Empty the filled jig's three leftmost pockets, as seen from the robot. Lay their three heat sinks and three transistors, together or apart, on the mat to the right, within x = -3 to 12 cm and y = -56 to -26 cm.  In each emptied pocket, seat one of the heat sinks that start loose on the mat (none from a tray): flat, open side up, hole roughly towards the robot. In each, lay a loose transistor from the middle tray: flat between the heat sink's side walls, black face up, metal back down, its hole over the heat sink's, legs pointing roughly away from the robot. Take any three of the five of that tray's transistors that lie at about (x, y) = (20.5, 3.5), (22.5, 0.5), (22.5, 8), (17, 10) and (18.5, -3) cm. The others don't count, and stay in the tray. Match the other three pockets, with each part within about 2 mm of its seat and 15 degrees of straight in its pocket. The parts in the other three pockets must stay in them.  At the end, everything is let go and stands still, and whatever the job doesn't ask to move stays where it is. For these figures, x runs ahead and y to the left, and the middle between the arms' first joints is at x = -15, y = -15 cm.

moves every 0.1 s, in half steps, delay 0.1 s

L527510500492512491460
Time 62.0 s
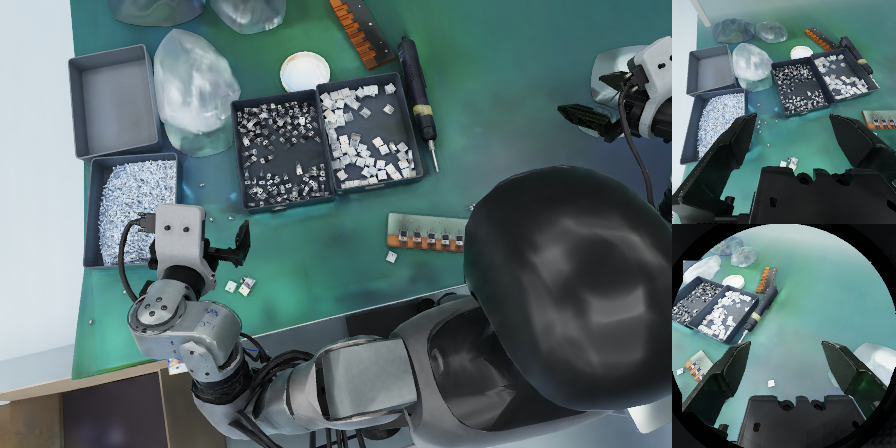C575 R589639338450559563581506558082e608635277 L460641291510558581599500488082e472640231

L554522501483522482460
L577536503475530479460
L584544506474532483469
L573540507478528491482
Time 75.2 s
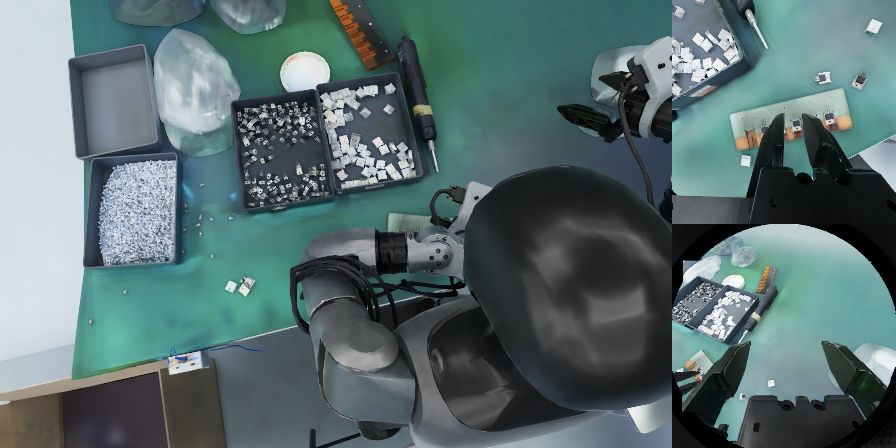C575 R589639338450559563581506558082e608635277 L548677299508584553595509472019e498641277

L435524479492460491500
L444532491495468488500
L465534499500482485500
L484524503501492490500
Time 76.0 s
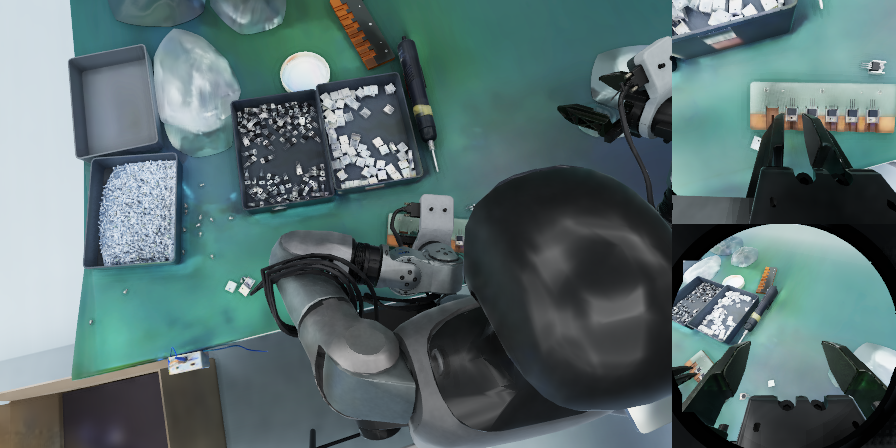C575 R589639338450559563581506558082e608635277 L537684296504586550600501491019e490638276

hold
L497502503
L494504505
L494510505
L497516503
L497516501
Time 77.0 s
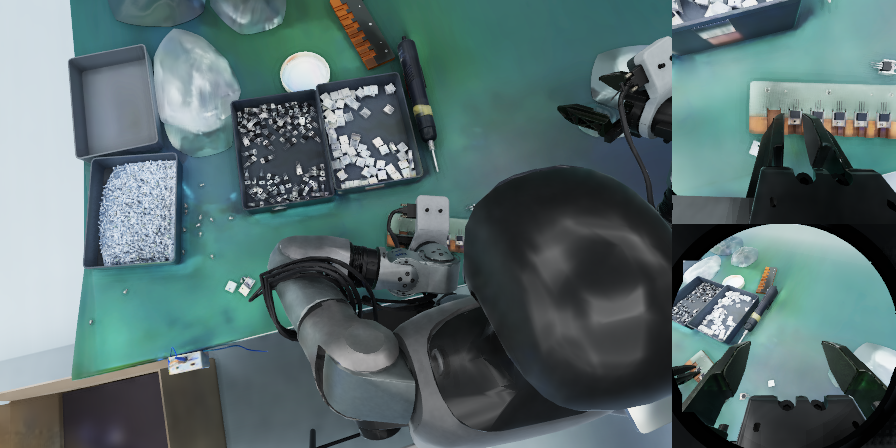C575 R589639338450559563581506558082e608635277 L536687297503586551600501493019e489640275

hold
hold
L501502498500500500493
L501502498500500500493
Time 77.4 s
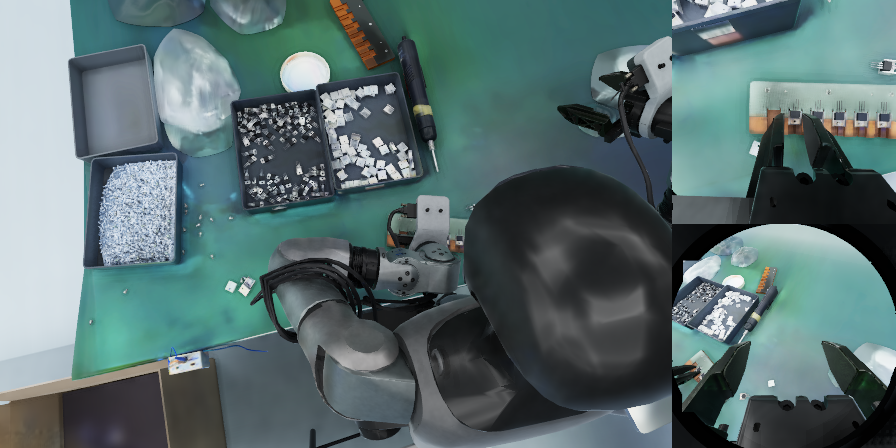C575 R589639338450559563581506558082e608635277 L536687297503586551600501492017e489640274

L501502498500500500495
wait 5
L499498497
L499494497
L499490497
L501486498
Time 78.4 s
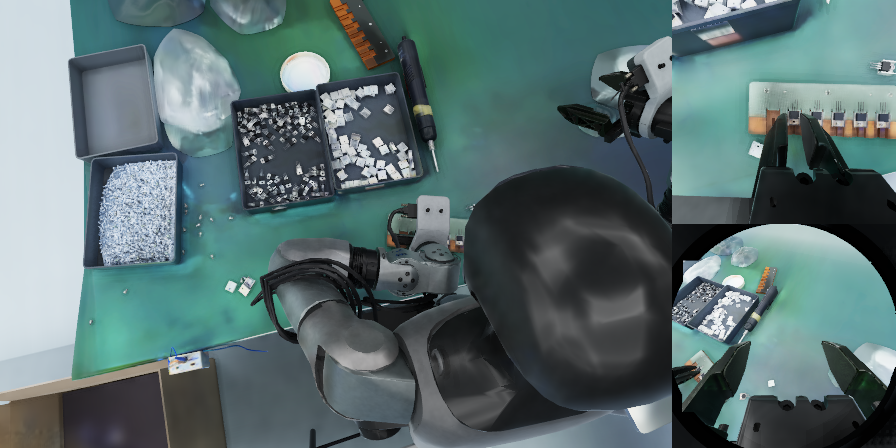C575 R589639338450559563581506558082e608635277 L537687297503586551600501492014e489640274

L501486509
L502486520
L502492526
L502498528e503502499
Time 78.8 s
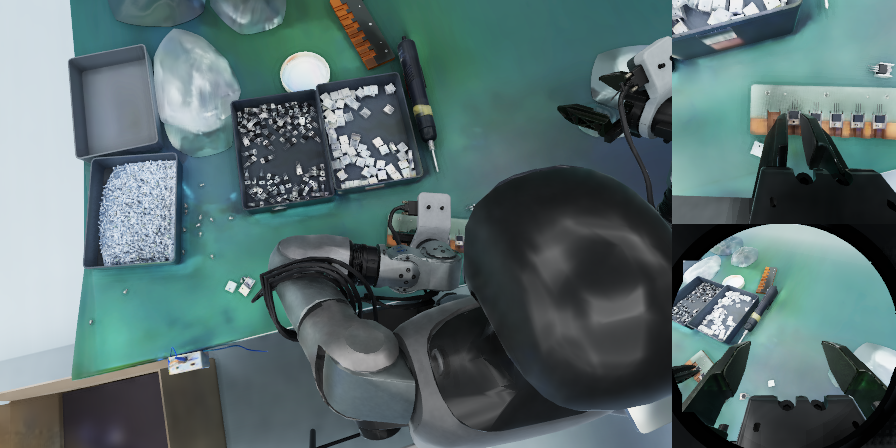C575 R589639338450559563581506558082e608635277 L536685299503586550600501492014e489640275

L502502520e502508492
L502502513
L503502511
L502502507
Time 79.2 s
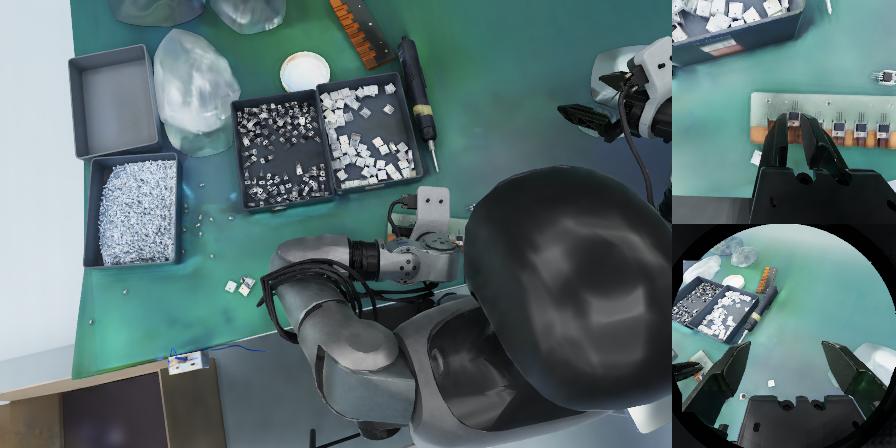C575 R589639338450559563581506558082e608635277 L536687300502587550600502492014e489640274

L503504505
L501504504
L501504504e499510489
L501504504e499510489
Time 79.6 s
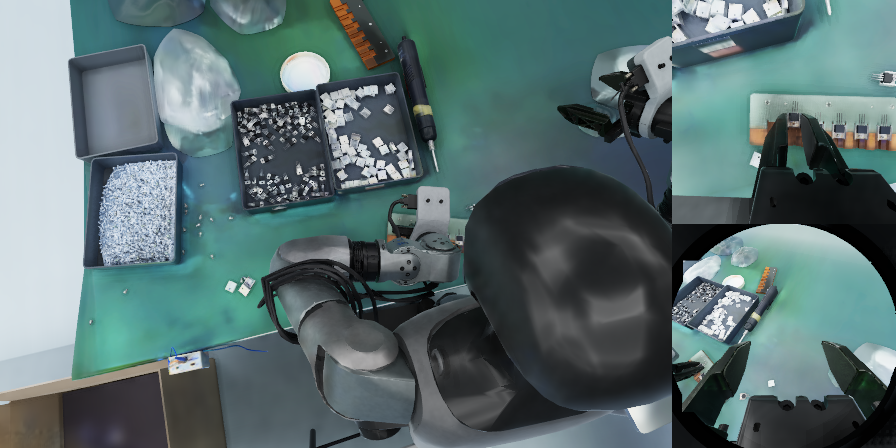C575 R589639338450559563581506558082e608635277 L536687300502586551600502492014e489641274

L501504504
L501504504
L501504504
L501504504
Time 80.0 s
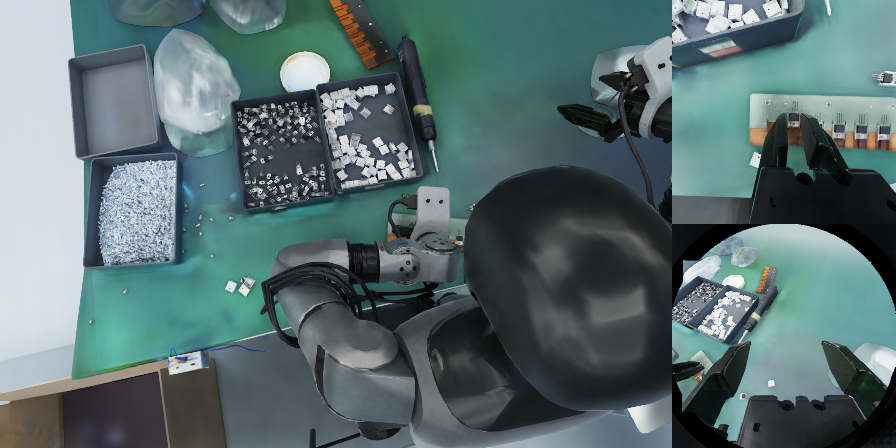C575 R589639338450559563581506558082e608635277 L537687301502586551600502492014e489642273

L501504504
L501504504
L501504504
L501504504
L501504504
L501504504
L501504504
L501500503500500500495
L501496503
L501486503501500498504
L501478503
L535470501506520494500
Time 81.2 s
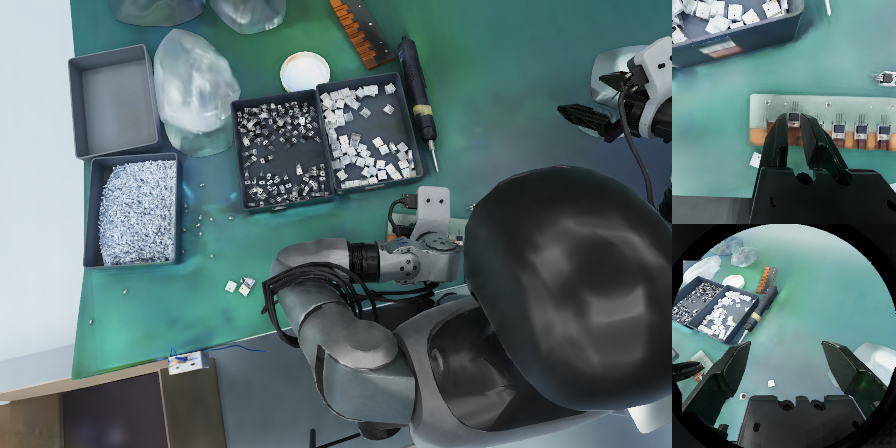C575 R589639338450559563581506558082e608635277 L537686300503587550600501492014e490642274

L570466497509538490500
L608474490515566492500e542500520
L627484484518586497500e558498523
L630494489515594505500
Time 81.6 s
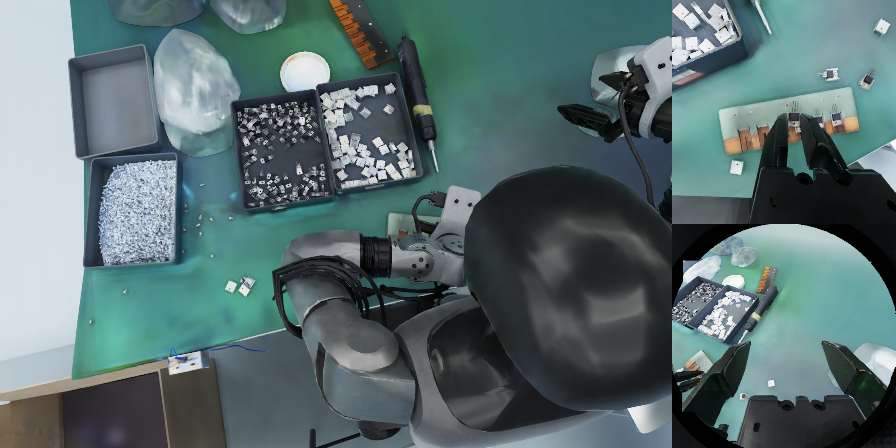C575 R589639338450559563581506558082e608635277 L554682299526582551591497458014e497639277

L626502488511596512500
L608520484499582516500
L588536482488566517500e591472512
L552540494488540513500e564492495
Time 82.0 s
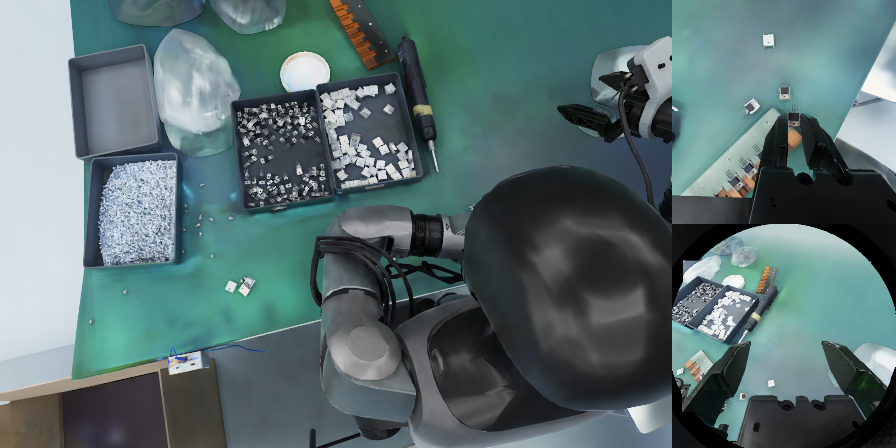C575 R589639338450559563581506558082e608635277 L577684295545584532556502417014e511635282

L528538503491522510500
L508522509496508505500
L505506504
L500498506
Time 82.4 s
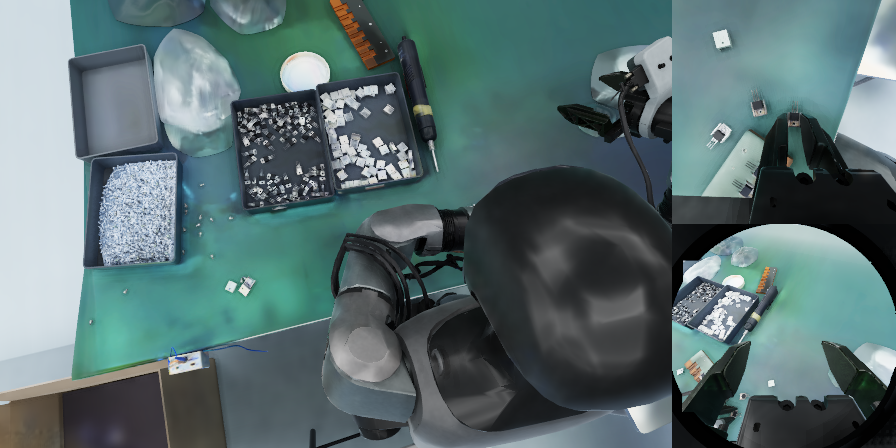C575 R589639338450559563581506558082e608635277 L581689295544587523548499412014e518634282

L500498506
L500498506
L499498504
hold
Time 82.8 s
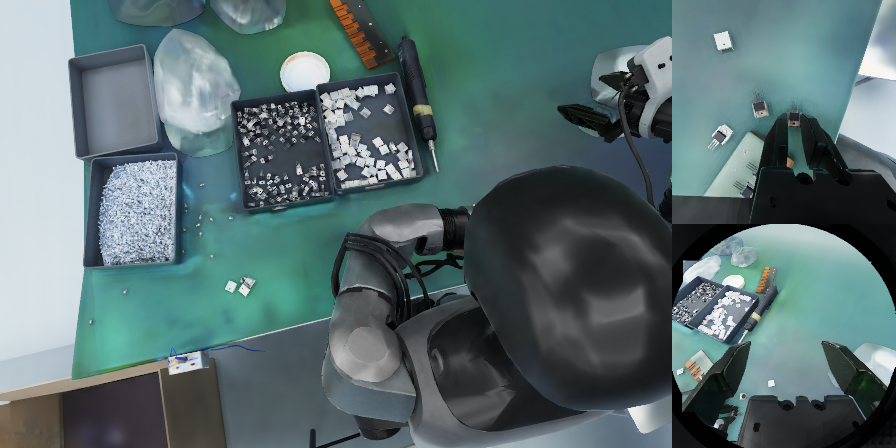C575 R589639338450559563581506558082e608635277 L581689295544587523548499412014e518634282

hold
hold
hold
hold
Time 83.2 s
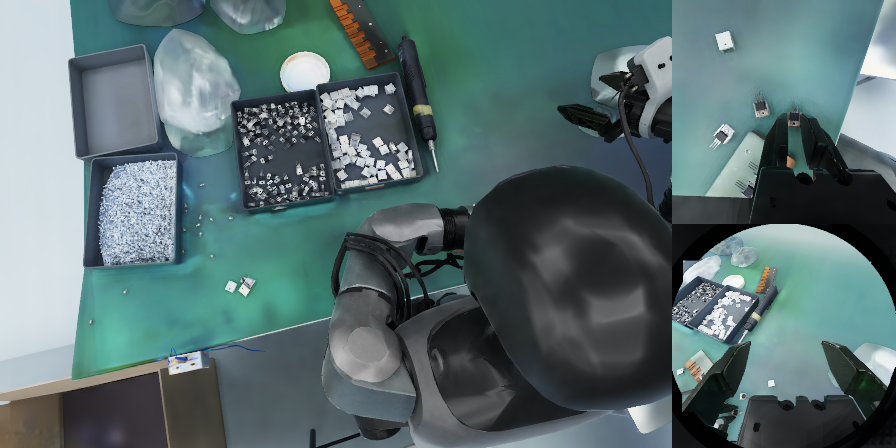C575 R589639338450559563581506558082e608635277 L580689295544587523548500412014e518634282

L502498501501500498514
L502498501501500498505
hold
hold
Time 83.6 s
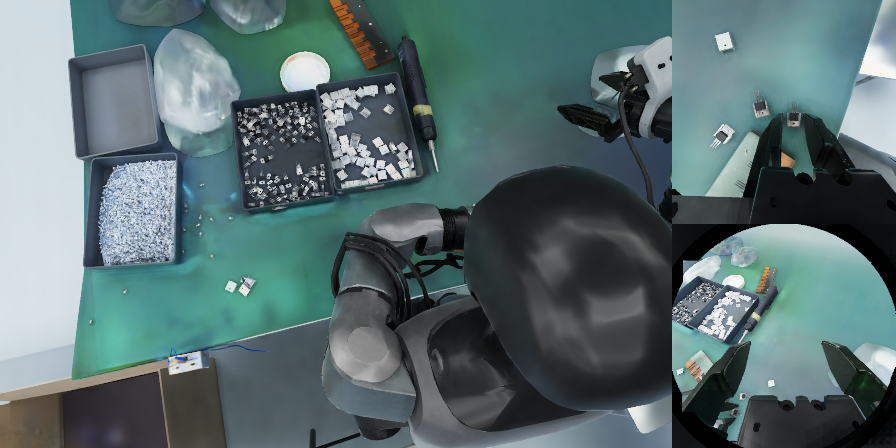C575 R589639338450559563581506558082e608635277 L580688295544587524547500412019e518634282

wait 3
L500496500
L500494500
L500488500
L500484500
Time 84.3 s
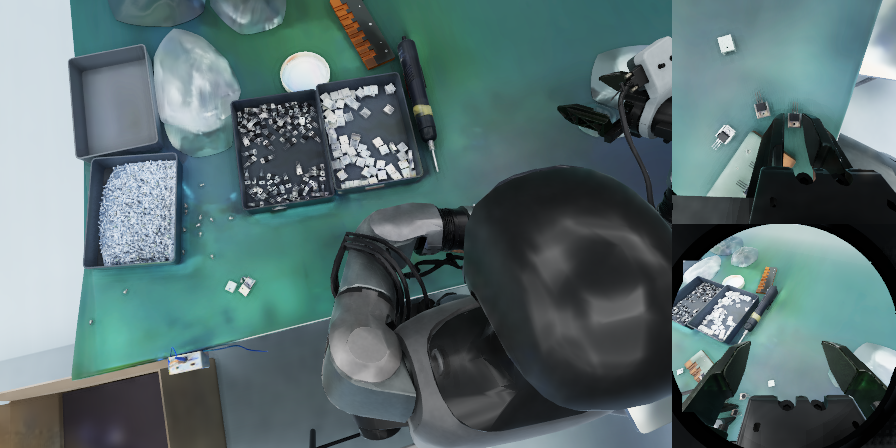C575 R589639338450559563581506558082e608635277 L580688295544586524547501412019e517634282

L482472498497484495500
L463462499497466489500
L437456501498442487500e435560467
L427452500500426487500e442572446
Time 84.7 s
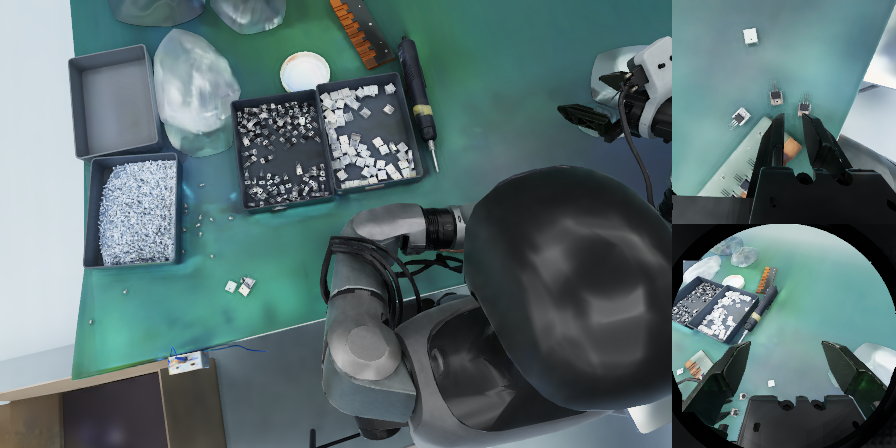C575 R589639338450559563581506558082e608635277 L573684296542585532564498423019e511638280

L412458507505416497500
L405466516506412506500
L419480510503428509500
L433492506499444510500
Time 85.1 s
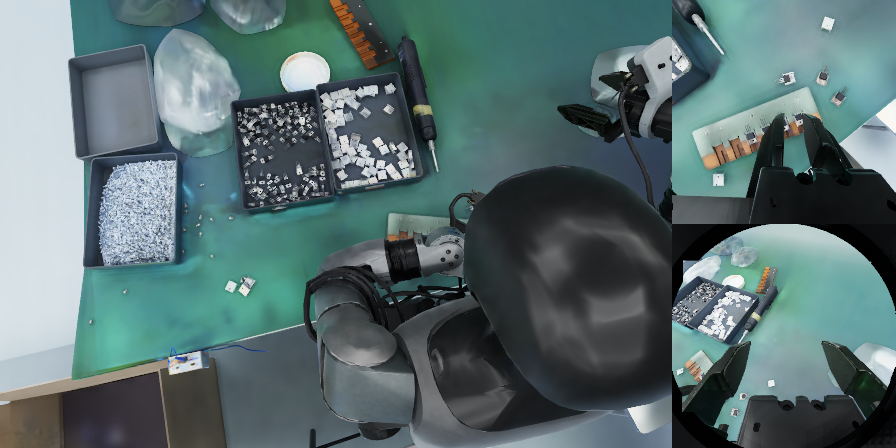C575 R589639338450559563581506558082e608635277 L556679298518584551593502464019e503645274

L440508496494458505500
L437524480487460500500
L450540473486474491500
L464540480494488487500
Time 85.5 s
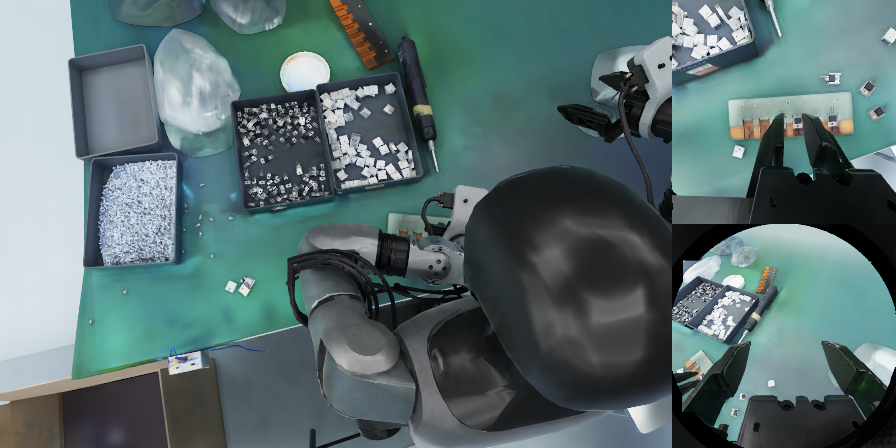C575 R589639338450559563581506558082e608635277 L545680298504586551599503487019e497640278

L483530486497496489500
L499510496500502494500e488512486
L504500499
hold
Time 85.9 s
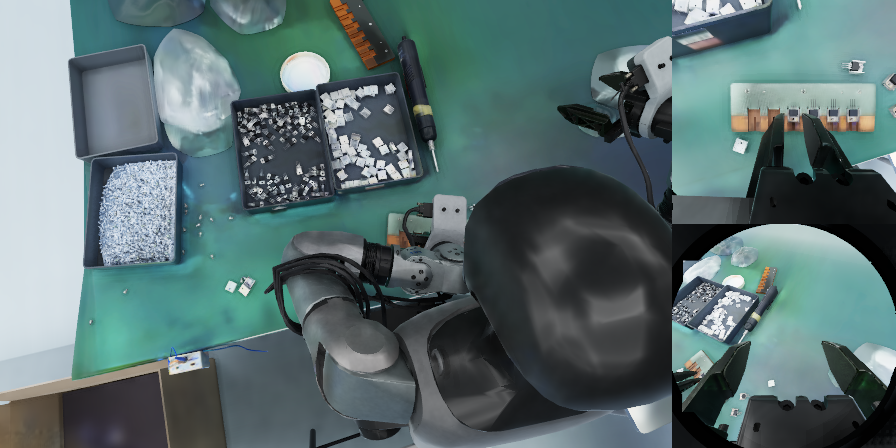C575 R589639338450559563581506558082e608635277 L543684296508587549599498488019e493640276

hold
hold
hold
L500508500
